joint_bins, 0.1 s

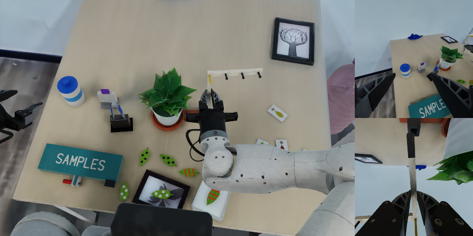R joints -12 -51 -30 -114 -107 26 72, 502 -58 187, 97 15 -18, -15 99 1, 12. L joints 129 -42 -152 -120 -39 53 -48, 356 415 285, 77 -29 -57, -34 -94 1, 80. Camera 20 -25 988, 43 6 -90, 13 -99 0

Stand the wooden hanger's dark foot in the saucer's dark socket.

127 127 128 129 127 128 128 0 128 128 128 128 128 128 128 255
